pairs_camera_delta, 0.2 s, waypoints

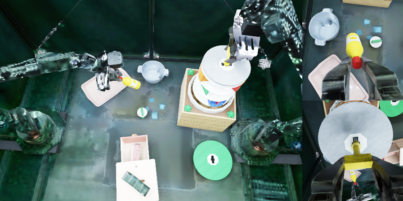R 239 -137 617, 1 42 91, -11 90 -42, 42. L -128 -90 836, 62 21 76, 9 94 -33, 15. Camera 927, 1 -41 -91

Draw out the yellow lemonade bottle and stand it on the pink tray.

R: position x=-1 y=+1 z=+1 rotation rx=+0.1 ry=+0.2 rz=+0.3 grip=-42 | L: position x=-10 y=-19 z=+31 rotation rx=-1.6 ry=-6.9 rz=+4.1 grip=-15
